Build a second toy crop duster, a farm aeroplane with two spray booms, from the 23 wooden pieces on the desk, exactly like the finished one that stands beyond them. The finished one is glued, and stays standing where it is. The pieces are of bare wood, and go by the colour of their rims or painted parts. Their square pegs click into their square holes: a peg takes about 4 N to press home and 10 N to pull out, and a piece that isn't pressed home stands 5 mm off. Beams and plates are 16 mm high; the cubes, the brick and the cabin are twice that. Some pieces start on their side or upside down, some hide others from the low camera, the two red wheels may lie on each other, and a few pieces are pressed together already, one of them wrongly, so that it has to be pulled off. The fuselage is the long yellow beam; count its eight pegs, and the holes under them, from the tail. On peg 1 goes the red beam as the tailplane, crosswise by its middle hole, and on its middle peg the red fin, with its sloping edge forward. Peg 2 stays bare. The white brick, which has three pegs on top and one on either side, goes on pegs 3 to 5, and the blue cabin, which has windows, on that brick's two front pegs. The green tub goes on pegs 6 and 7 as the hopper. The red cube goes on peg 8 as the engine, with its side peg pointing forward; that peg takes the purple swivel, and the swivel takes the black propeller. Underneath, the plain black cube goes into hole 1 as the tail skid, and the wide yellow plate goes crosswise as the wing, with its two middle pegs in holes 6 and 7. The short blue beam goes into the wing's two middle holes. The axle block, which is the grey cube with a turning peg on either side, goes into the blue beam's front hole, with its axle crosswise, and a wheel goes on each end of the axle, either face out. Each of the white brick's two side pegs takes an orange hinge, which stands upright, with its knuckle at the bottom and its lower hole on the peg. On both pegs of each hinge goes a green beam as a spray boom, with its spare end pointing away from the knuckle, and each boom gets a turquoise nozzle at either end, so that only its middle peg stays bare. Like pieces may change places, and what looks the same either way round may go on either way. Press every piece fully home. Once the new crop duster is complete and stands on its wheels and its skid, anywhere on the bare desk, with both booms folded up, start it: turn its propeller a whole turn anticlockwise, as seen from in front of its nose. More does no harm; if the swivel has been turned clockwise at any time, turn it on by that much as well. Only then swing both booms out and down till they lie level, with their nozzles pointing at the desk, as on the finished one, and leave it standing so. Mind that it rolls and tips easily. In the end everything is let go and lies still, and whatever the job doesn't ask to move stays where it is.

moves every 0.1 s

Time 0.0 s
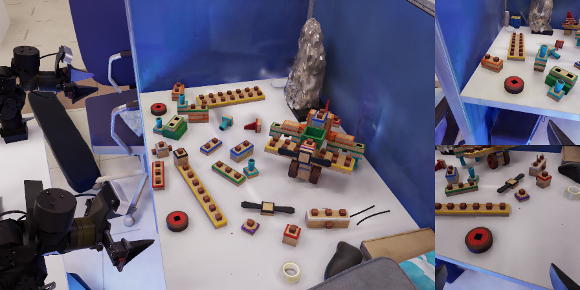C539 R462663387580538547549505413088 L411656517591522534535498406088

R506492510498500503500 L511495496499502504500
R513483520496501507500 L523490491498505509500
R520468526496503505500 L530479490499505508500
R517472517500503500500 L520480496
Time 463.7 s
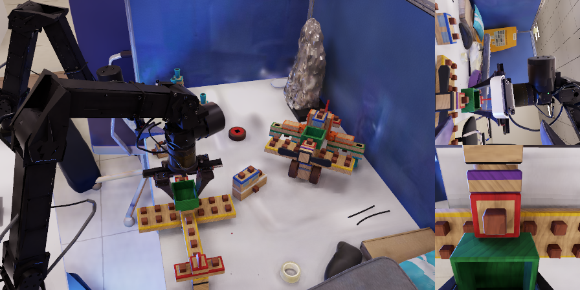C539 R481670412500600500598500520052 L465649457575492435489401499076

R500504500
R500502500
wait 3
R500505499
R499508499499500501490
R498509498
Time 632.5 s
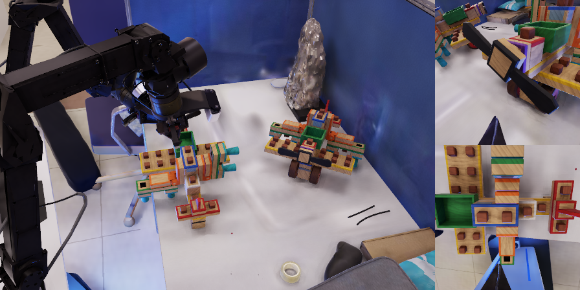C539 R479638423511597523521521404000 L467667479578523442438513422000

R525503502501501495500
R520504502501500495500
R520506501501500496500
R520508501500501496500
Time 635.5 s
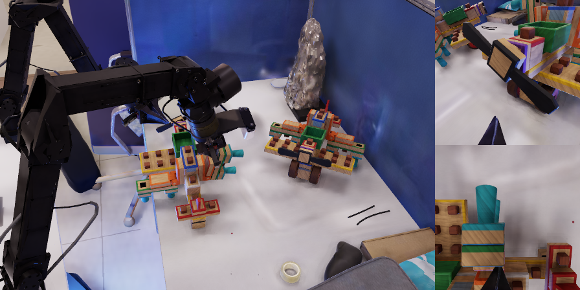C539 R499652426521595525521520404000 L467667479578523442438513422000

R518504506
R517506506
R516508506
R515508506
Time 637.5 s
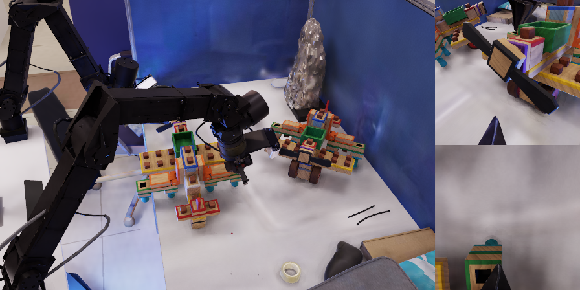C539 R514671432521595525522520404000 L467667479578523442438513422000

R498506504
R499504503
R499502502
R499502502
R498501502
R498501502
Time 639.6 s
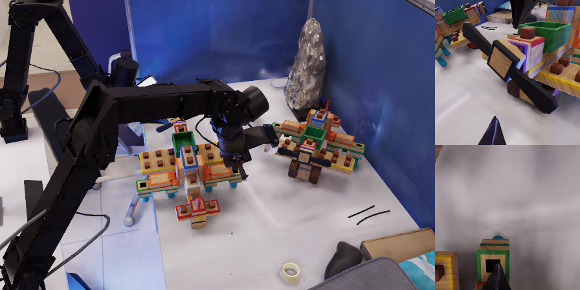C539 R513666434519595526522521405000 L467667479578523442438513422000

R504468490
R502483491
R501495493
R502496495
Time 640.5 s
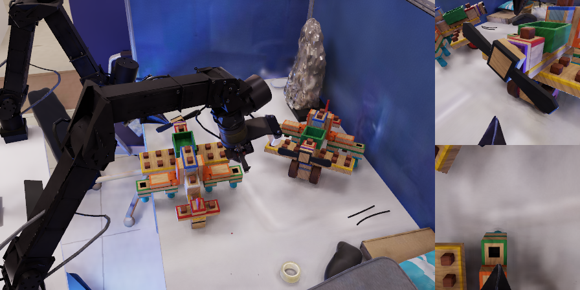C539 R513661431520595525521521405000 L467667479578523442438513422000

R501498499
hold
hold
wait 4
R494493495500500500522 L490496504500500500522
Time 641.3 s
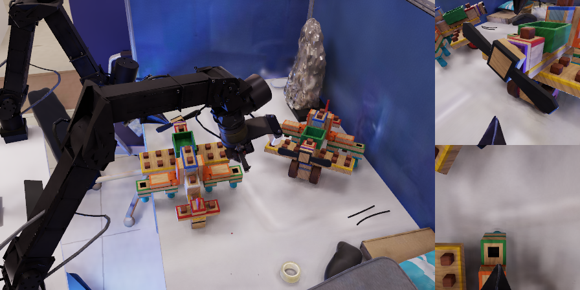C539 R513660431520595525521521405003 L467667479578523442438513422003

R488485490500500500522 L480492508500500500522
R485480488500500500538 L474488510500501500538
R484481487499500501525 L473489509500501500524
R489491492499500501513 L482494504500501500513
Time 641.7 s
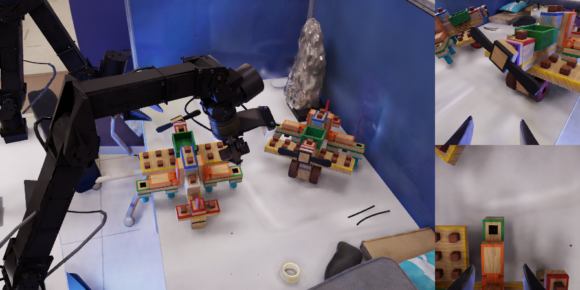C539 R509652427521594525522521405043 L458663483579522442439513422042

R490493492499500501524 L484495503500501501524
R490493492499500501523 L483495505500501501523
R490490492499500501513 L482494505500502500513
R494494495 L488497502
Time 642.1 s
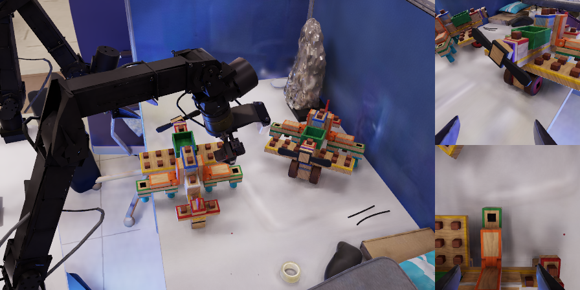C539 R506648425521594525522520405065 L453661485579522442439513422065

R494498495500500501523 L490498501500501500523
R495497496500500501523 L490497501500501500522
R495496496500500501513 L490497501500501501513
R495497497 L491497501
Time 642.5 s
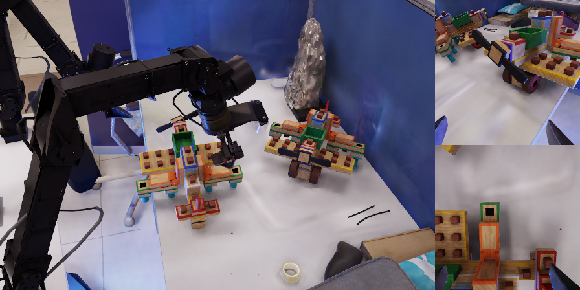C539 R504646423521595525521520404087 L450659486579522442439513422087

R495497497 L491499501
R495496497 L491499501
R495497497 L491498501
R496500498 L493499500
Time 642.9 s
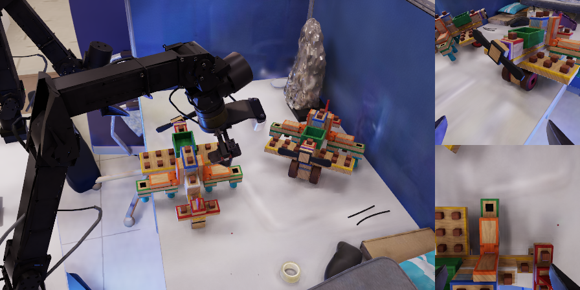C539 R503644422521595525521520404087 L448658487579523442439513422087

R498502500 L496500499
R498503500 L497501498
R498503501 L498500498
R499503501 L498500498
R499503501 L498501498
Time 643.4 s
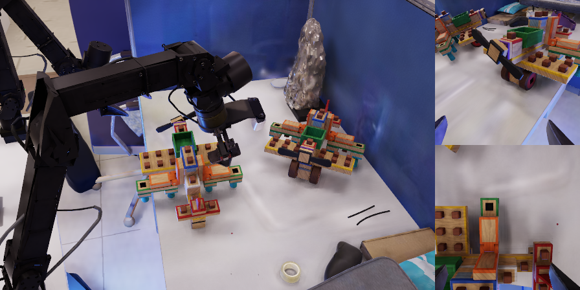C539 R502643422521595525521520404087 L447658487578523442439513422087

R499503500 L499501498
R499503500 L499500499
R499502501
hold
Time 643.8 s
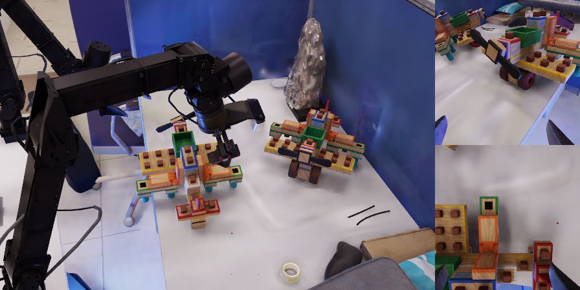C539 R502644422520595524521520404087 L447659487578523442438512422087

hold
hold
hold
hold
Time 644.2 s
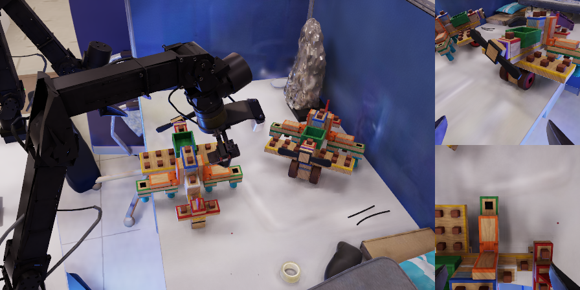C539 R502644422520595525521520404087 L447659487578523442438512422087

hold
hold
hold
hold
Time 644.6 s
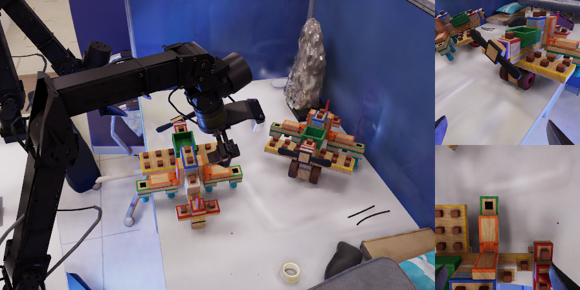C539 R502644422520595525521520404087 L447659487578523442438512422087

hold
hold
hold
hold
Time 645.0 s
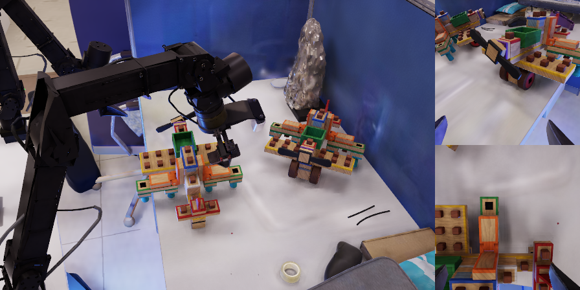C539 R502644422520595525521520404087 L447659487578523442438512422087

done
